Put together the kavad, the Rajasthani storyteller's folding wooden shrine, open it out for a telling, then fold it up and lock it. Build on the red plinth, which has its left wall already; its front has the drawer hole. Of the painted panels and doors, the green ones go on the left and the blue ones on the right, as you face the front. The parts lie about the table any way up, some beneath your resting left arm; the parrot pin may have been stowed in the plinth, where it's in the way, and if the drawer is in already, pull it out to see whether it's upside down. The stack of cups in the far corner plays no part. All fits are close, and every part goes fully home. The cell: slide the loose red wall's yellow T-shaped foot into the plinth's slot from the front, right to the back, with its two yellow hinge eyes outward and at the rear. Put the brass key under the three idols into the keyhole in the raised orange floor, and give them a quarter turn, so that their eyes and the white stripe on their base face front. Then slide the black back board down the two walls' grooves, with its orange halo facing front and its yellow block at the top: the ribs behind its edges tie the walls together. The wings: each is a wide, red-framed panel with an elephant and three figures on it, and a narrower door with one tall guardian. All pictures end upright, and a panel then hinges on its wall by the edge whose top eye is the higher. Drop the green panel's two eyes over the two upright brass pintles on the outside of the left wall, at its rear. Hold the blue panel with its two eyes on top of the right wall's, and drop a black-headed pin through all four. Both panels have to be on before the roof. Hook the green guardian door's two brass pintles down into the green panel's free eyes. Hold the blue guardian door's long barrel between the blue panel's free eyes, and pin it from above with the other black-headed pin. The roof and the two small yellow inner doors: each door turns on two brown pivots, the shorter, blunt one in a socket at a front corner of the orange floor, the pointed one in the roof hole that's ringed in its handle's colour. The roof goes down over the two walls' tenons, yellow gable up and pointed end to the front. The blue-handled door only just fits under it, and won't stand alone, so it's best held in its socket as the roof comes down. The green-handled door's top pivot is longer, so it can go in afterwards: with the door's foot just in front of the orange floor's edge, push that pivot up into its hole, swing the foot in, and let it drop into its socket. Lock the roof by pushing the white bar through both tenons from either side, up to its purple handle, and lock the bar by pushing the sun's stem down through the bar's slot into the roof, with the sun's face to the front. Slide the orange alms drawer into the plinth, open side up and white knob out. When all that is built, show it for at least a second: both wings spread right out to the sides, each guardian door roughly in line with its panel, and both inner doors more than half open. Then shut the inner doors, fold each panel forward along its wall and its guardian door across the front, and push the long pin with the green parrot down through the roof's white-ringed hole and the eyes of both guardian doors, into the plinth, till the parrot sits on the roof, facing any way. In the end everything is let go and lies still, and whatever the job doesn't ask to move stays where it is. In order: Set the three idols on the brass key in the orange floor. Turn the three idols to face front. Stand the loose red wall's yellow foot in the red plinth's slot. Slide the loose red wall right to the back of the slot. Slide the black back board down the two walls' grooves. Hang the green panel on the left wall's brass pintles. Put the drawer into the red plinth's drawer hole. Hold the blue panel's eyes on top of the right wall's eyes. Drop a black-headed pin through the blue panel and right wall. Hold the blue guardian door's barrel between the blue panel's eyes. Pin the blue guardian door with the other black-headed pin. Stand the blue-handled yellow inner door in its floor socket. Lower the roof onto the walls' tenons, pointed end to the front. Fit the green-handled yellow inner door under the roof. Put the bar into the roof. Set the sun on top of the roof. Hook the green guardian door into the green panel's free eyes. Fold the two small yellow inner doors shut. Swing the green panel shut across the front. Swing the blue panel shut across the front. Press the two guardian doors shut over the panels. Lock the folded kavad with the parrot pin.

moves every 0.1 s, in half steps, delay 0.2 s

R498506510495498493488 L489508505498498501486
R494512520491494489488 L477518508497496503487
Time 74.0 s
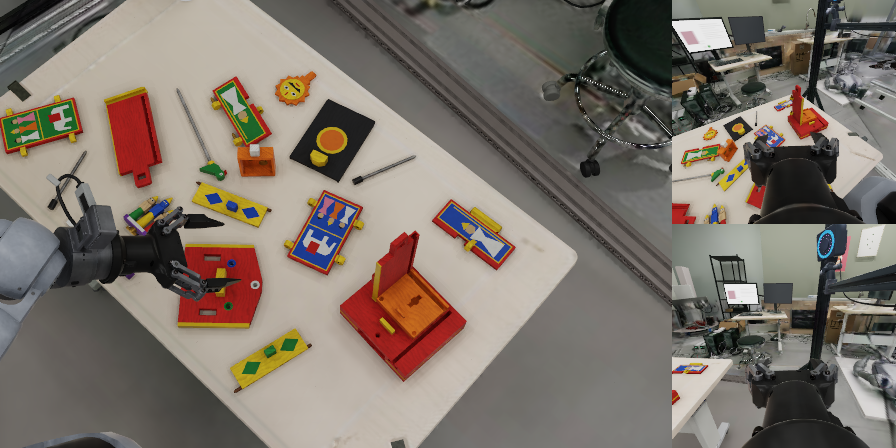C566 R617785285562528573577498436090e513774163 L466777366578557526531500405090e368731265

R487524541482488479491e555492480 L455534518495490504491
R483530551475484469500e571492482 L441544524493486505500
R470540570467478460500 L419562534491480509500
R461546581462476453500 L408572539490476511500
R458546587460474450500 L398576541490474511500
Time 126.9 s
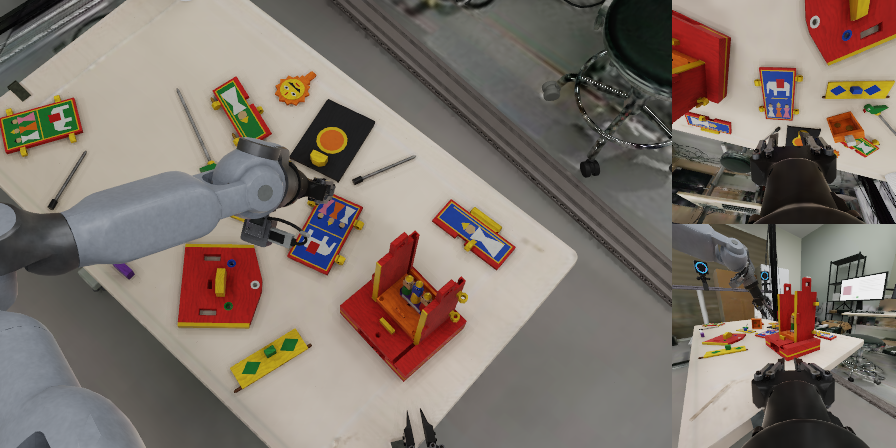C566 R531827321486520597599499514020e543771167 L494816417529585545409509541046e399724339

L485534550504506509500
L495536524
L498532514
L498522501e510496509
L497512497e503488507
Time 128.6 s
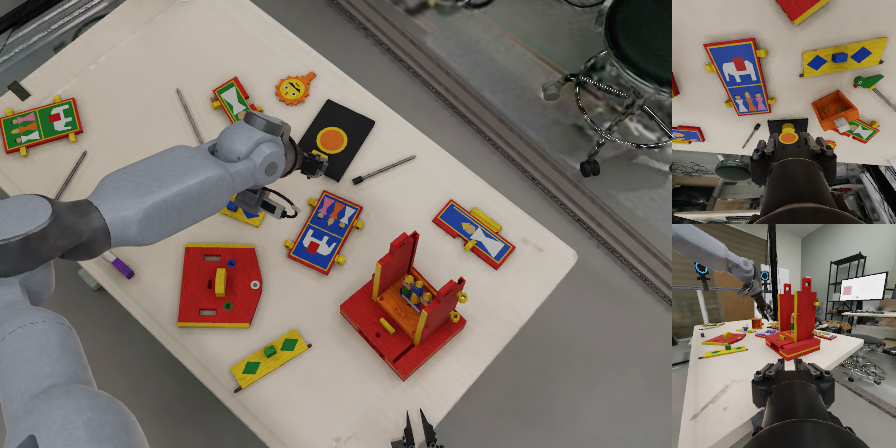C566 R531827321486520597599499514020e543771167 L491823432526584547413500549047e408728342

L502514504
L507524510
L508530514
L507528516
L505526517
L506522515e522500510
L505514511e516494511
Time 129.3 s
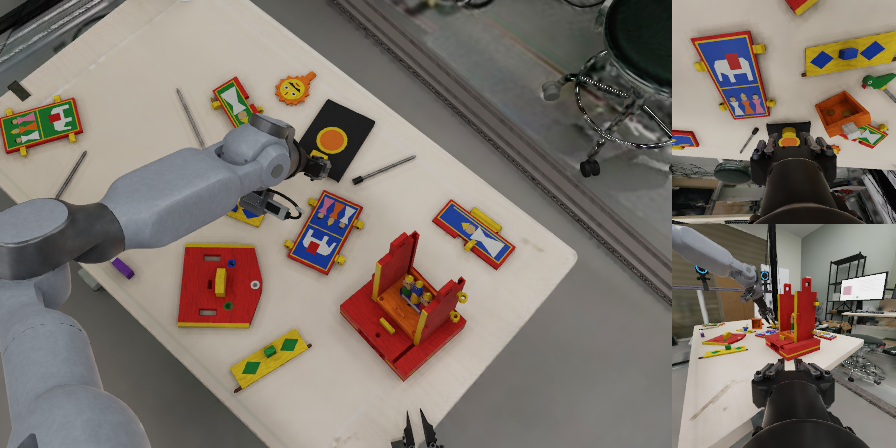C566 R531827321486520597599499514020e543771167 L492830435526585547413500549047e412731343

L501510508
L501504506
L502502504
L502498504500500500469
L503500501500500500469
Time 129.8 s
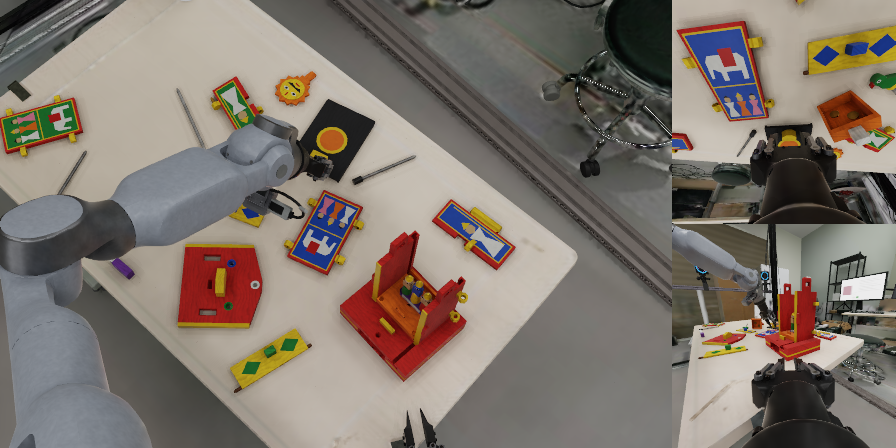C566 R531827321486520597599499514020e543771167 L493832436526585547413500549047e414731344

L503500501500500500478
L503500501500500500487
L503500501500500500487
L501500502502500499487
hold
hold
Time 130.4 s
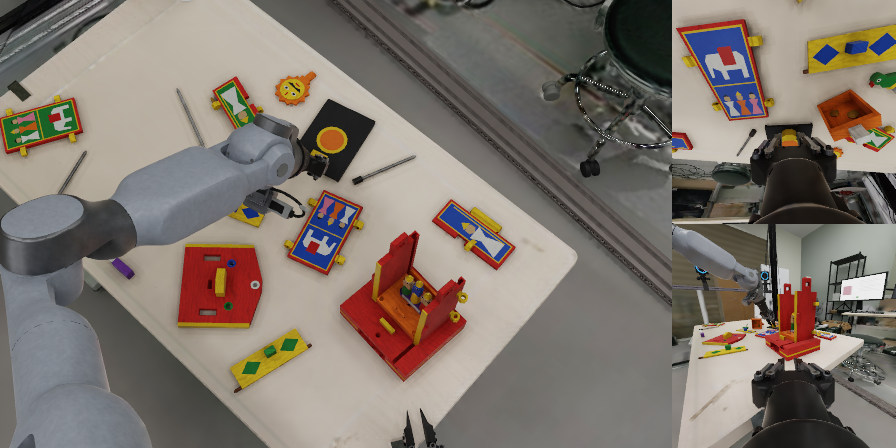C566 R531827321486520597599499514020e543771167 L493832437526585547412500548030e414731344

hold
hold
L499486498
L499472498
L503458503500498496490
L506452504500496491490
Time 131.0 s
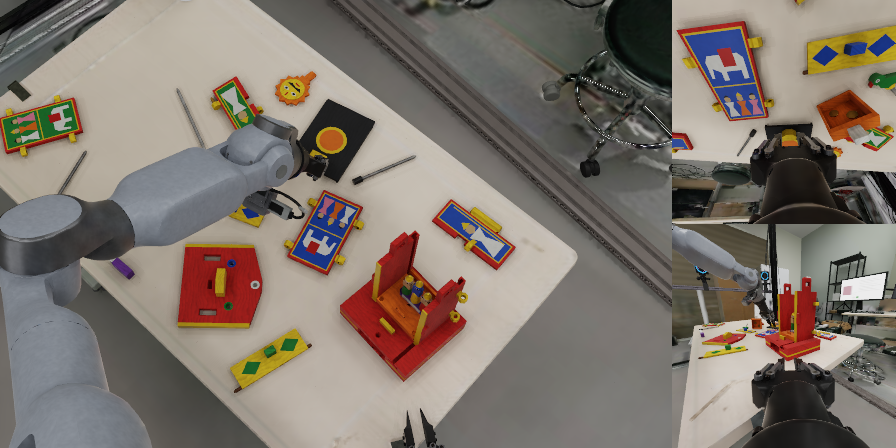C566 R531827321486520597599499514020e543771167 L492830436525585547413499549030e412730344

L505452502500488476490
L506452499499480463490
L508452492495474454490e450470485
L517448488493470444490
L519448483487470440490
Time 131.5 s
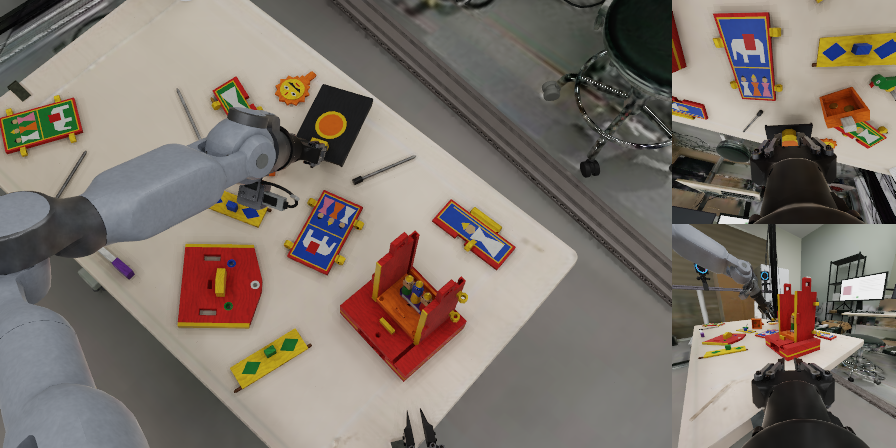C566 R531827321486520597599499514020e543771167 L494819436539577550409523535030e404725342

L522450475482470440490
L525444473480472439490
L529444467477474438490
L530442465473474440490
L537442460470476441490
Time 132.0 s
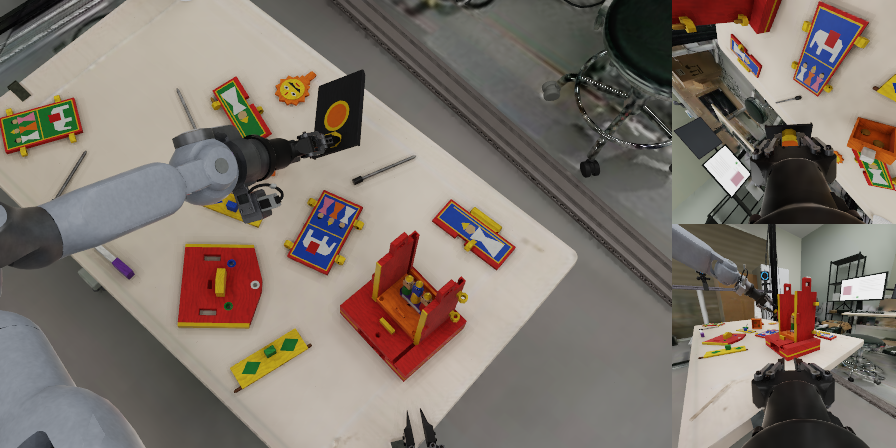C566 R531827321486520597599499514020e543771167 L501805430563556553432573503030e394721337

L541436455466480443490e476510476
L542434453462480445490e477516473
L544430447459480446490
L547430442457482447490
L551426438456484450490
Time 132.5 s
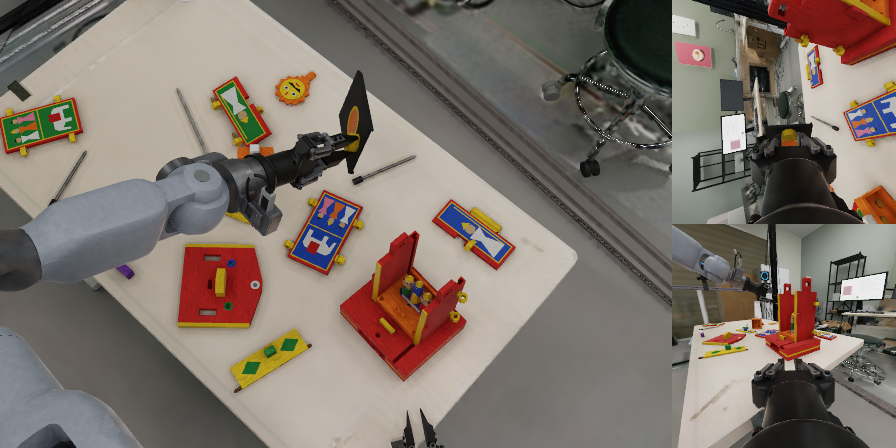C566 R531827321486520597599499514020e543771167 L511790418576538553480591464030e388721331

L551428433455484452490
L552422429453484458490
L550424425450484461490
L553420422451484465490e496550460
L551422418450482467490e504568455
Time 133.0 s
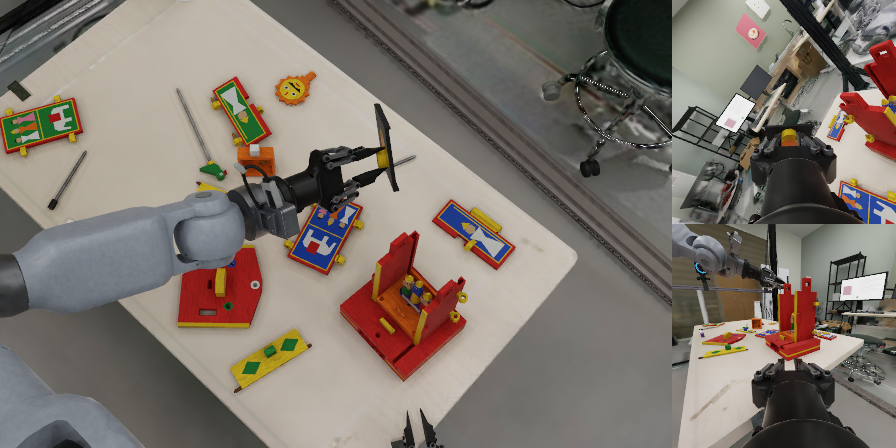C566 R531827321486520597599499514020e543771167 L523773402580529552522566428030e385727325

L550418415448478473490
L550416415451476478490
L547418414455476483490
L541428416457474486490
L536442427464476492490e553474584
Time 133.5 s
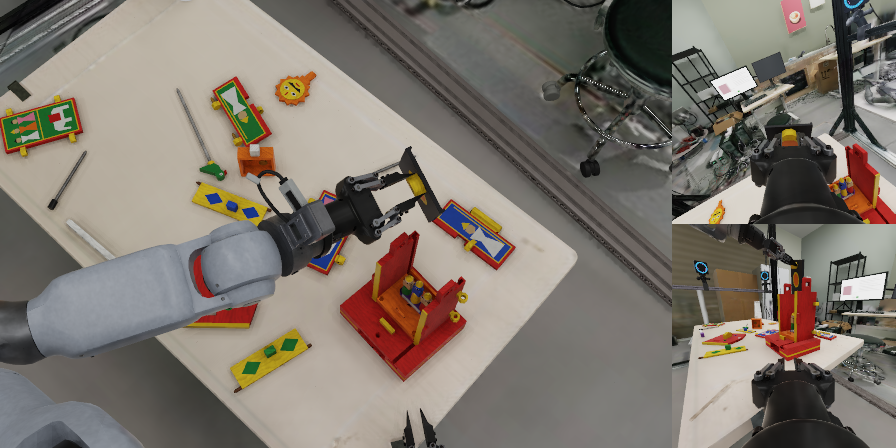C566 R531827321486520597599499514020e543771167 L532759382574540555550522416030e391740320

L528460435470480502490e556456597
L518484452480484504490
L517496464488490503490
L509516481492496501490e515488520
L506516493e490466522
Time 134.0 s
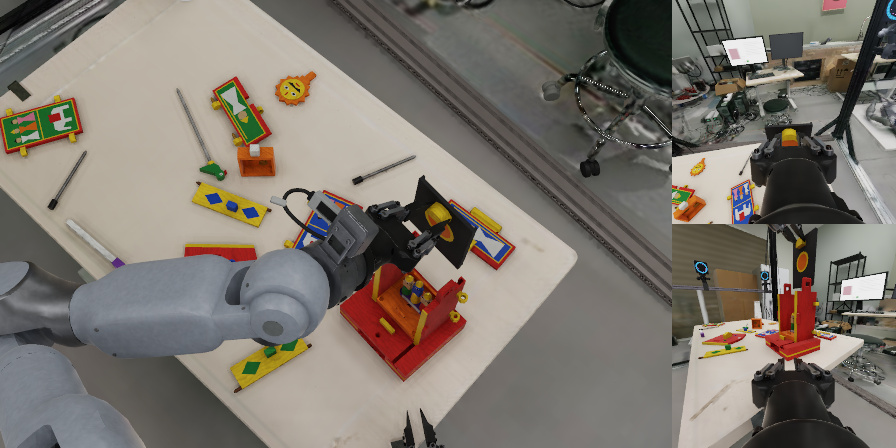C566 R531827321486520597599499514020e543771167 L537753368563554556566501425030e403742330

L500514500
L501506502
L500498504
L500498504
L500498504
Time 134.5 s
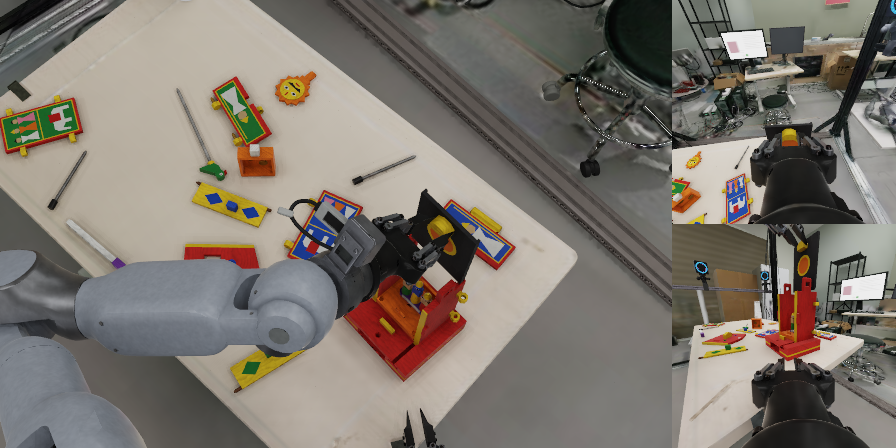C566 R531827321486520597599499514020e543771167 L538755367563554556566500425030e404739333

L501498502
L501498502
L501498502
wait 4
L499504503
L498510505501500497490
L496514502e481460517
L496512500e485450526
L496508495
L495508493
L497504497e494466516
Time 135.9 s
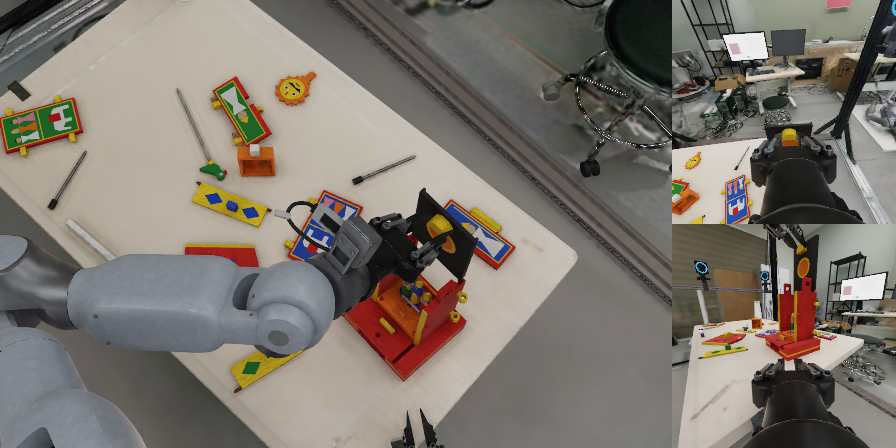C566 R531827321486520597599499514020e543771167 L538757368564553556566500425030e401733335

L499502503e496460519
L503502501
L504504500
L503504497
L499502494e502482510
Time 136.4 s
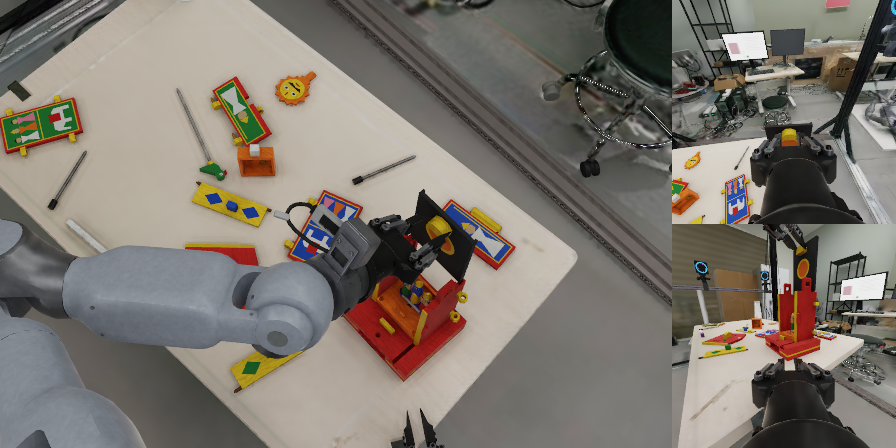C566 R531827321486520597599499514020e543771167 L538757368564553556566500425030e401728338

L495502493e497472512
L492500497
L497504497
L501508497
L502510499
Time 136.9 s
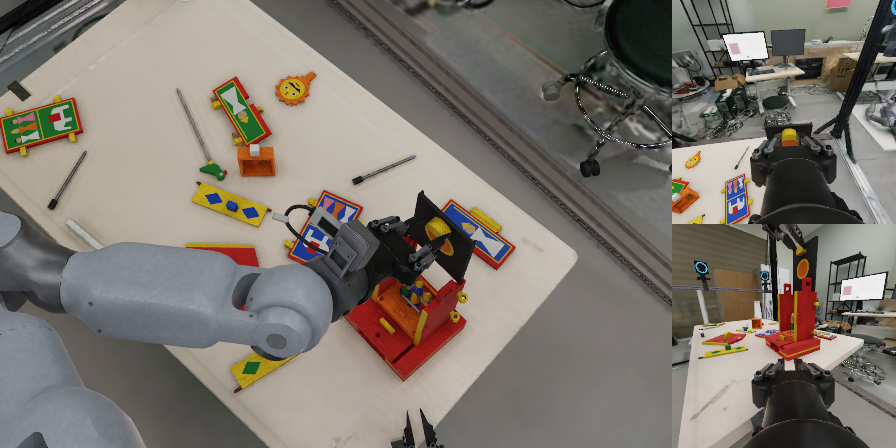C566 R531827321486520597599499514020e543771167 L537757367564552556566500425030e400725339

L503512501e503490507
L503508501e503488507
hold
hold
hold
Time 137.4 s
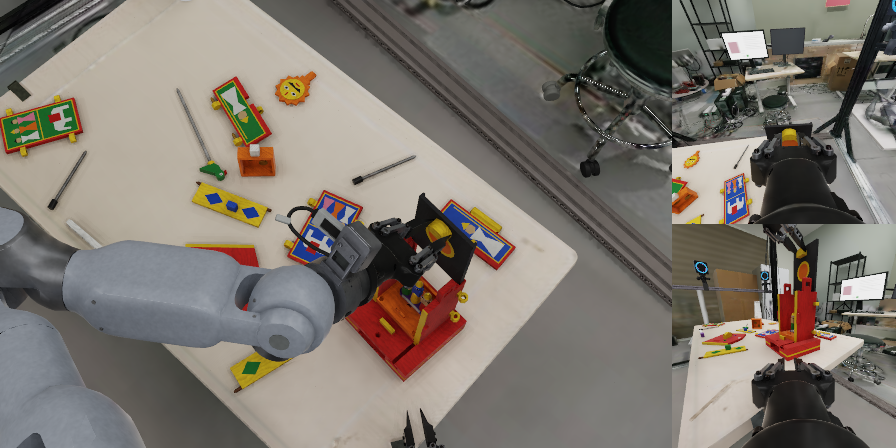C566 R531827321486520597599499514020e543771167 L538759367564553556566500425030e401725340

hold
L500508500
L501518502
L500536500
L500548500
L499556498
L497562497
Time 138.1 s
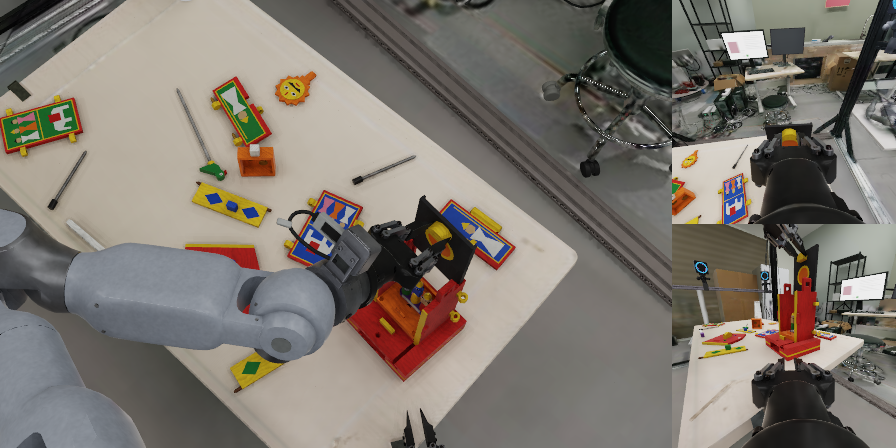C566 R531827321486520597599499514020e543771167 L538763368565552556566500425030e401726339

L491580495496498506490
L484596494493498510490
L478614490490500513490
L475628487489500516490
L475630487490500517490
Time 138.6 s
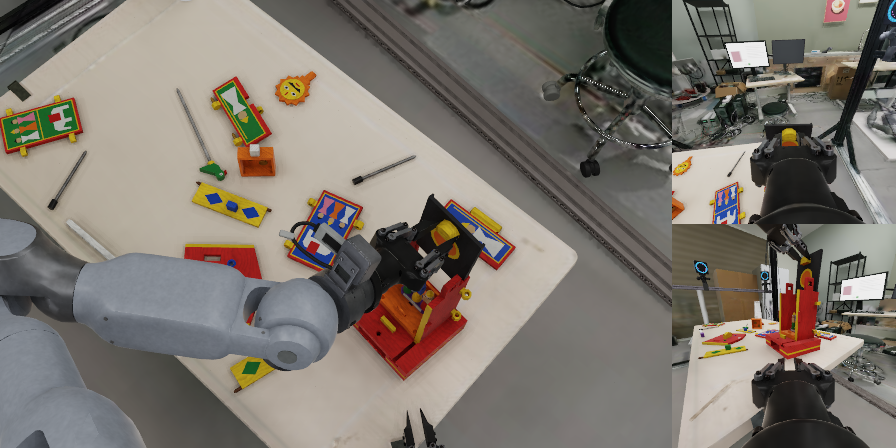C566 R531827321486520597599499514020e543771167 L541764369567545559566499425030e401729338

L475644487490500517490
L475642489489500516490
L477642488489502516490
L477642488488502518490
L477640488488500518490
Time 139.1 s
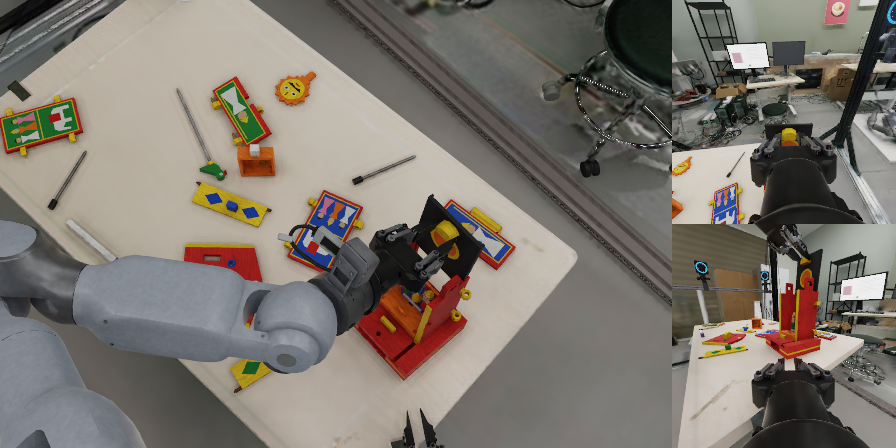C566 R531827321486520597599499514020e543771167 L541764369568544559566498425030e401729338

L477640488488500518490
L478640490488500516490
L478650490488500516490
L479650492489502516490
L479650492489502516490
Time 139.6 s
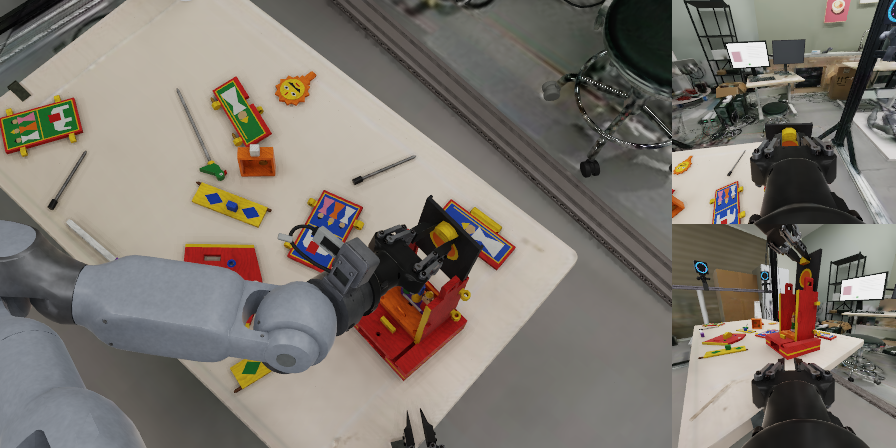C566 R531827321486520597599499514020e543771167 L541765369567545559566499425030e401729338

L479648492489500516490
L481648491489500516490
L481648491490500517490
L481648491490502517490
L481648491490502517490
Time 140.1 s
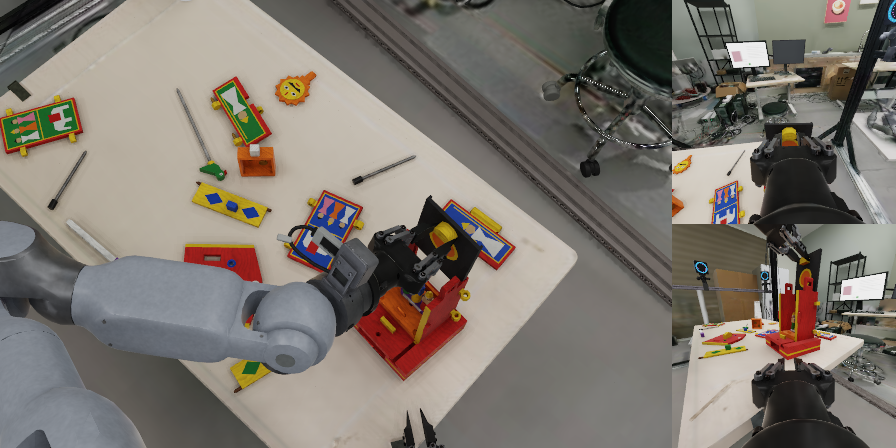C566 R531827321486520597599499514020e543771167 L541765369567545559566498425030e401729337

L481646491489502516490
L482646493489500516490
L482646493489500516490
L482646493489500516490
L500500500500500500490
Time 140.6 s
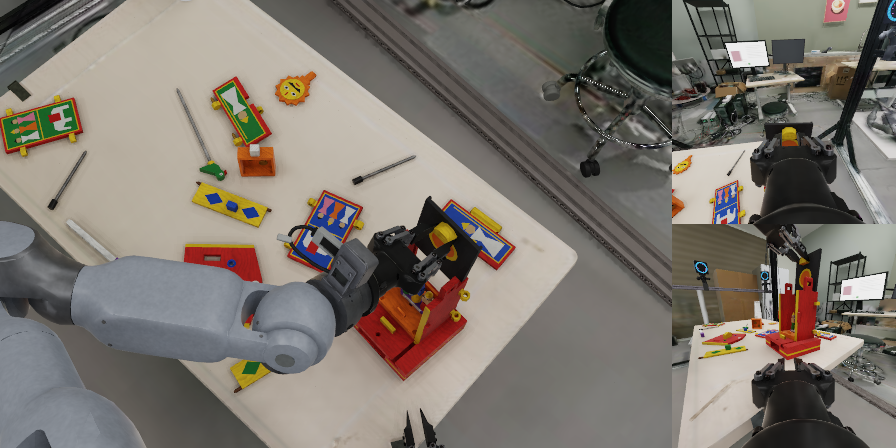C566 R531827321486520597599499514020e543771167 L540766369567546559567498425030e401729337

L500500500500500500490
L514432507511502491494
L510474502505502496500
L508474503
L509474505502500495500
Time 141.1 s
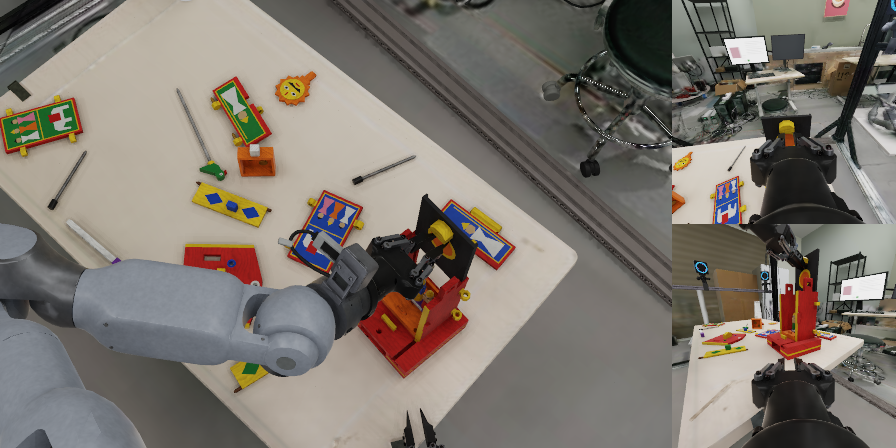C566 R531827321486520597599499514020e543771167 L540770368566547558566500425017e401730337

L511474504504500494500
L509474505504500494500
L509474505504500494500
L509474505504500494500
L509474505504500494500
L507472501504500494528
L504470498504500494528
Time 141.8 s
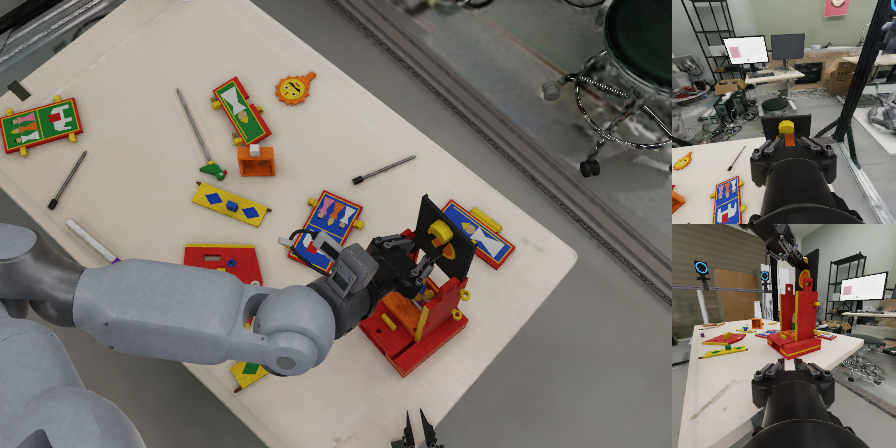C566 R531827321486520597599499514020e543771167 L540770368566547558566500425017e400730337

L503470503505500496520
L500474511505498496506
L501476513
L501476513
L502466514500500500500
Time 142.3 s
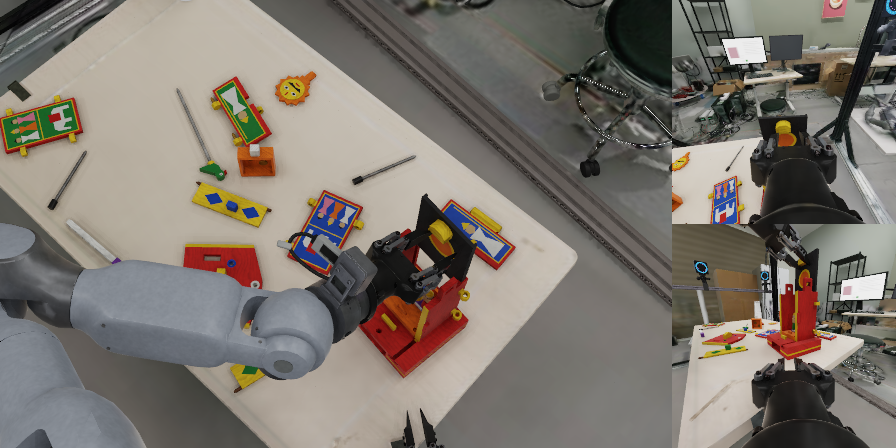C566 R531827321486520597599499514020e543771167 L540769366567547557565499424044e400729337

L501456517495502504500
L501448517493502505500
L504440520495502504500
L508460514
L505502502
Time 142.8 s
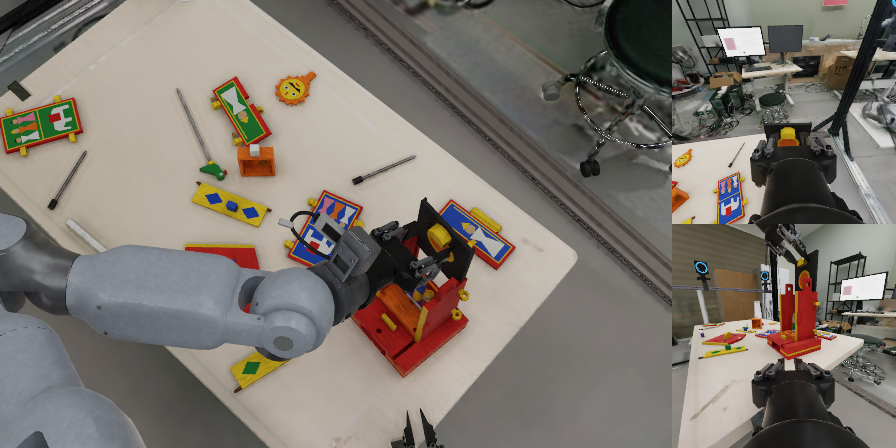C566 R531827321486520597599499514020e543771167 L540761370566553554564498423045e400726339

L503514497
L502512495
L499512494498502501464
L499510494498502501464e499492503
L498512495499500503474
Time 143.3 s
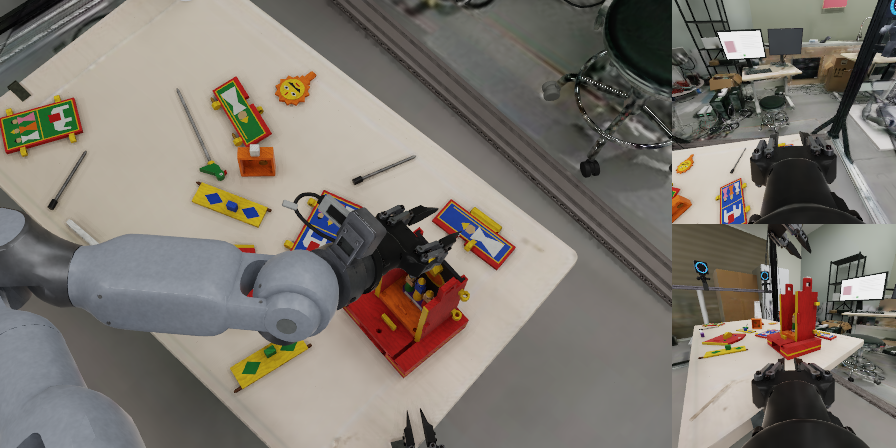C566 R531827321486520597599499514020e543771167 L541759370566552553564498423035e401725340

L498512495499500503492
L499512492
L499510494
L499512492
L499512492
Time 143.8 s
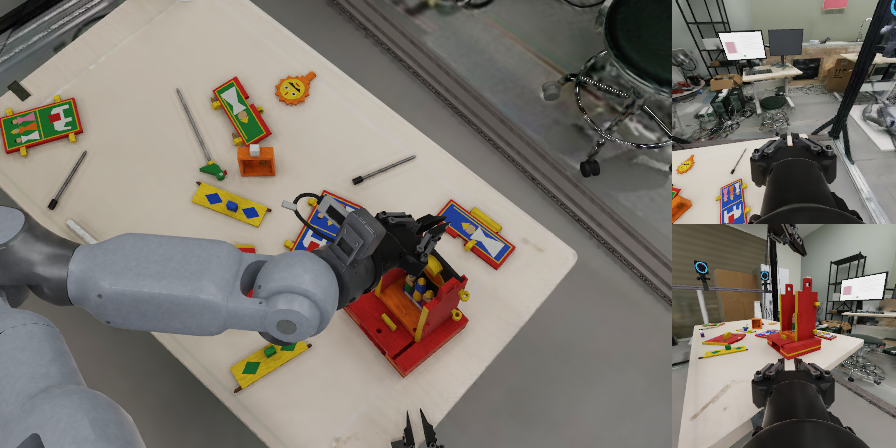C566 R531827321486520597599499514020e543771167 L540760371566552554564498423009e401725340

L499512492
L499512492
L499512492
L500508496
L500504496
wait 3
L501502497496502502500
L501500497495502504500
L500492504
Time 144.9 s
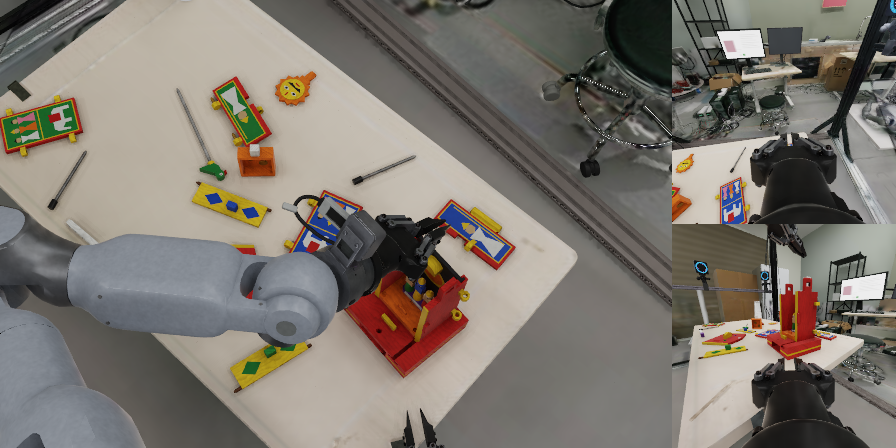C566 R531827321486520597599499514020e543771167 L540762369566554552563498423009e401725340

L501490506499500503500
L502494504497500503500
L502492505497500503500e509482516
L502494504497500503500e509476516
L499494507498500505500
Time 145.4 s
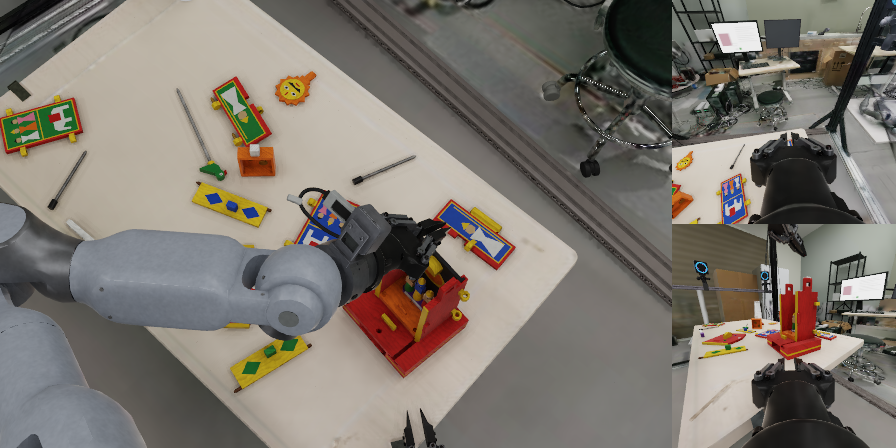C566 R531827321486520597599499514020e543771167 L541760369565558550563497422009e403724341

L500496504
L501494506497500503500
L501496502496500506500
L502490505e510480513
L502492504497500503500e506472515
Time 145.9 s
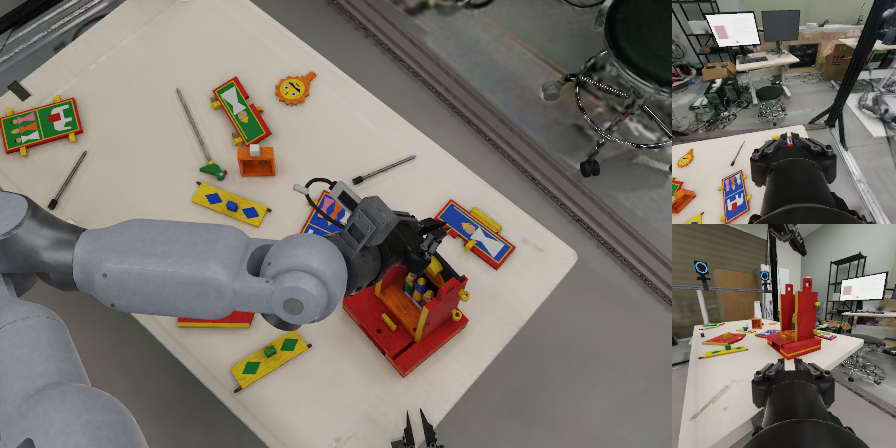C566 R531827321486520597599499514020e543771167 L540760369562562548562499422009e404721344

L498496505
L501494506497500503500
L500496504
L502494504497500503500
L501494502498500505500e510478513
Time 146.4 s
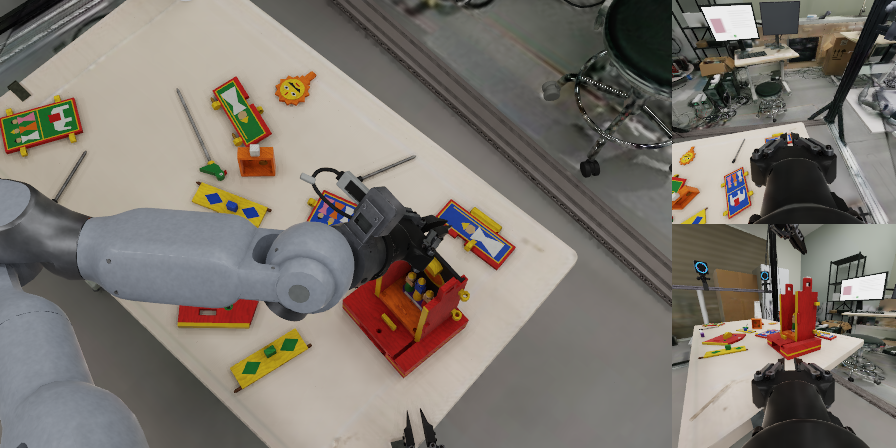C566 R531827321486520597599499514020e543771167 L540759369560565546562498421009e406718346

L502490505497500503500e510474513
L499494507498500505500
L501496506
L503496501497500503500
L501496502495500504500e507478510
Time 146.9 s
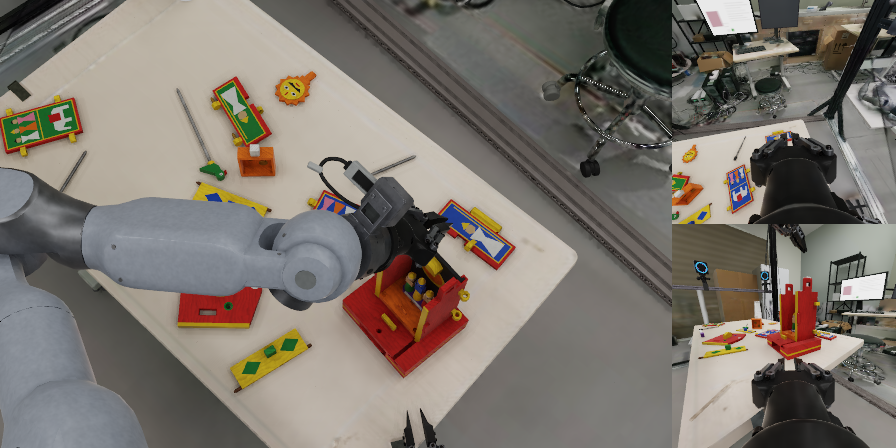C566 R531827321486520597599499514020e543771167 L541758369558569544561499421009e408715348

L502492504497500503500e508472512
L499494507498500505500
L500496504
L502494504497500503500
L501496502
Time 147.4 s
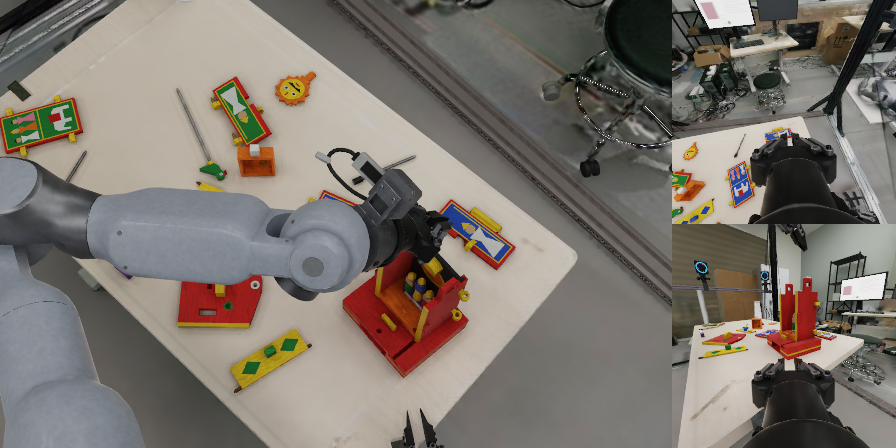C566 R531827321486520597599499514020e543771167 L541757369555572542561499421009e410712350

L502494505497500503500e509476509
L502494504495500504500e509472509
L499492507498500505500
L500494504
L503496501497500503500
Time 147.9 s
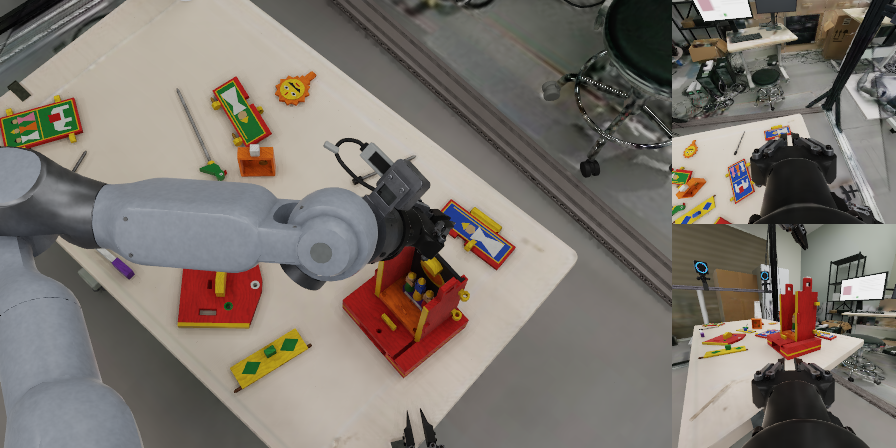C566 R531827321486520597599499514020e543771167 L541756369552576539560499420009e412709351

L501496502495500504500e508480508
L502494504497500503500e508474508
L499494507497500503500
L500496504497500503500
L500494504498500505500
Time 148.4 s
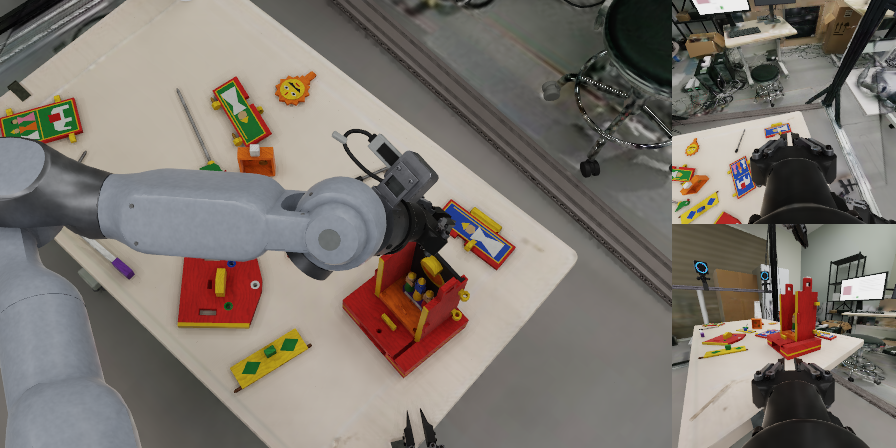C566 R531827321486520597599499514020e543771167 L541755368550579536560499420009e414706353

L503496501
L502494504497500503500e508476508
L501496502495500504500e508470508
L501492506497500503500
L500494504498500505500
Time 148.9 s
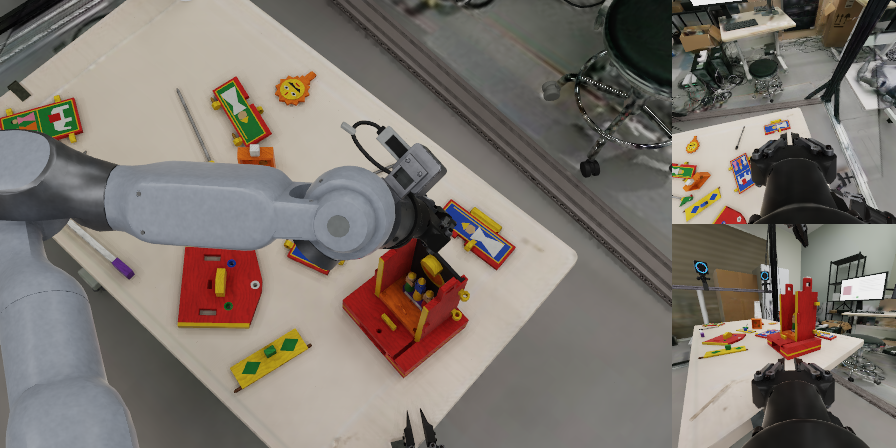C566 R531827321486520597599499514020e543771167 L541754368547581534559499419009e417703354

L500496504498500505500
L502496504497500503500
L502496504497500503500
L501494502497500503500
L501494502497500503500
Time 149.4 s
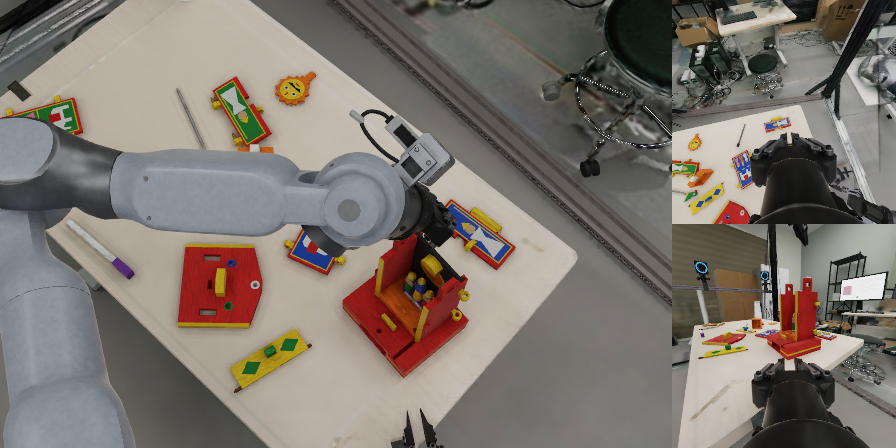C566 R531827321486520597599499514020e543771167 L541754369544584531559499419009e418698355

L502494504497500503500
L502494504495500504500e511458504
L502494504496500506500e510456502
L501494506
L502494504497500503500
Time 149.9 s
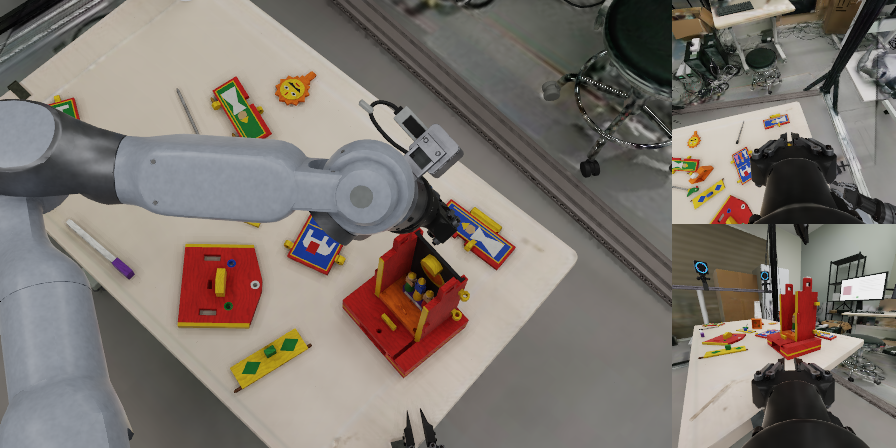C566 R531827321486520597599499514020e543771167 L541753368541587528558499419009e420690356

L500496500495502504500e508456499
L501492506
L498494505500500504500
L499496503498500505500
L502494504498500505500
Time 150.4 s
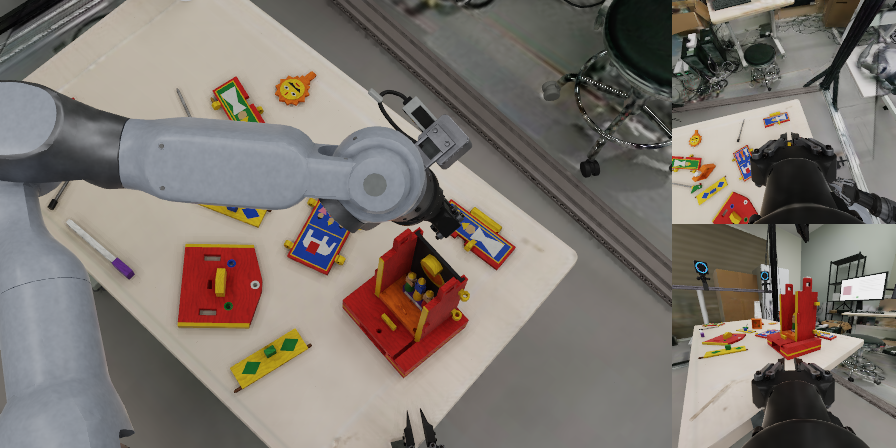C566 R531827321486520597599499514020e543771167 L541752368539589526558499418009e422682356

L500494504498500505500
L502494504497500503500
L500494504497500503500
L498496505497500503500e515446489
L498494505498500505500
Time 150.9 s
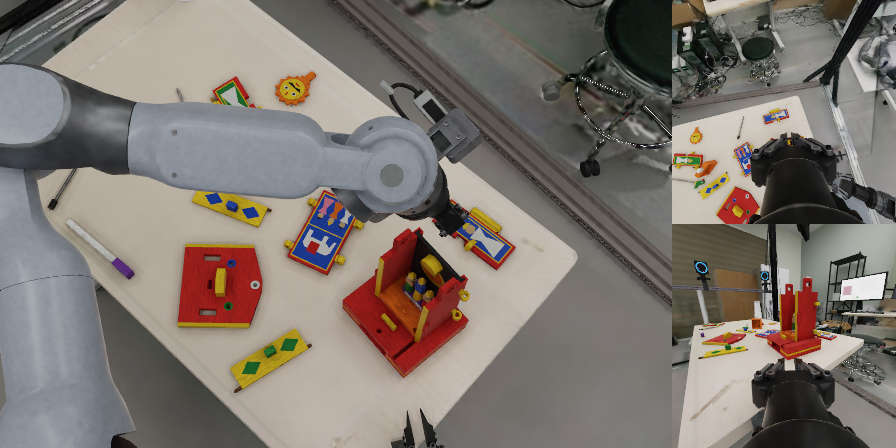C566 R531827321486520597599499514020e543771167 L541751368535591523557499418009e426671355

L497494508498498505500
L501492506497500503500
L500494504497500503500e522440481
L499492507498500505500
L499494507
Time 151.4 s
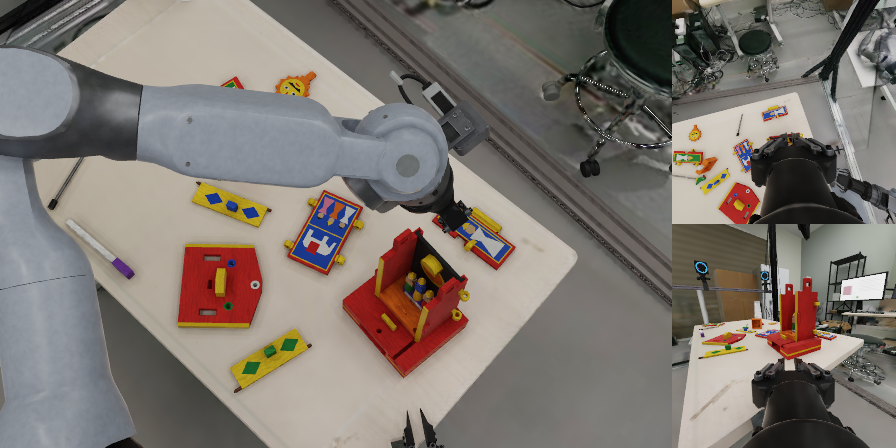C566 R531827321486520597599499514020e543771167 L541750368532593519556498417009e430660352

L500494509
L499496503498498501500e512466484
L499494503e512460482
L498490510
L499494507
